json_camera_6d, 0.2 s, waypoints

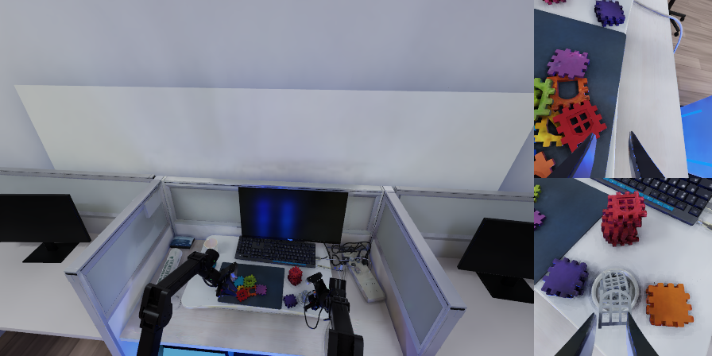R 198 514 1086, -34 26 90, 89 -23 40, 27. L -143 500 1104, 74 64 20, 3 27 -96, 29. Camera 1121, 0 -86 -50
{"right": {"position": [0.198, 0.514, 1.086], "rotation": [-0.308, -0.939, 0.151, 0.887, -0.226, 0.403], "gripper": 0.027}, "left": {"position": [-0.143, 0.500, 1.104], "rotation": [0.668, -0.722, -0.183, 0.029, 0.271, -0.962], "gripper": 0.029}}

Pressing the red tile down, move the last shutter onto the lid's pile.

{"right": {"position": [0.198, 0.512, 1.087], "rotation": [-0.319, -0.937, 0.146, 0.882, -0.237, 0.407], "gripper": 0.016}, "left": {"position": [-0.143, 0.502, 1.104], "rotation": [0.671, -0.720, -0.176, 0.035, 0.267, -0.963], "gripper": 0.030}}
